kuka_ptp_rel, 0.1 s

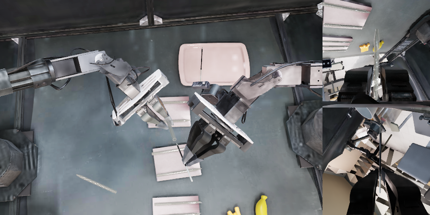R joints -7 -16 23 62 46 66, -86 -40 322, -55 72 -43, -46 -68 -57, 2. L joints 22 6 14 -57 54 -63, 23 -11 205, -51 -61 -61, 49 -79 37, 7. Camera -184 14 937, 32 -2 -95, -10 -100 -1

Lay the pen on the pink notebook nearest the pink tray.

R: PTP_REL {A1 -0.08, A2 0.05, A3 0.09, A4 0.14, A5 0.01, A6 -0.24}
R: GRIP(0.0)
L: PTP_REL {A1 -0.05, A2 -0.09, A3 0.14, A4 -0.04, A5 -0.08, A6 0.05}
L: GRIP(0.0)
